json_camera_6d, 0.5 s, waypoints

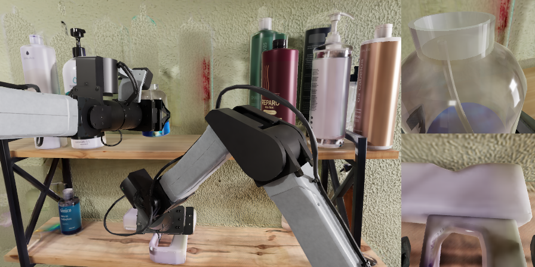R -85 247 704, 9 42 90, 100 -3 -8, 98. L -113 -47 614, 37 -9 92, 93 6 -37, 68. Camera 438, -2 -98 -19
{"right": {"position": [-0.085, 0.247, 0.704], "rotation": [0.012, -0.907, 0.420, 0.996, -0.025, -0.083], "gripper": 0.098}, "left": {"position": [-0.113, -0.047, 0.614], "rotation": [0.023, -0.994, -0.106, 0.927, 0.061, -0.369], "gripper": 0.068}}

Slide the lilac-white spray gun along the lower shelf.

{"right": {"position": [-0.084, 0.260, 0.716], "rotation": [0.016, -0.895, 0.445, 0.997, -0.019, -0.074], "gripper": 0.098}, "left": {"position": [-0.112, -0.020, 0.626], "rotation": [0.032, -0.997, -0.069, 0.927, 0.056, -0.371], "gripper": 0.027}}
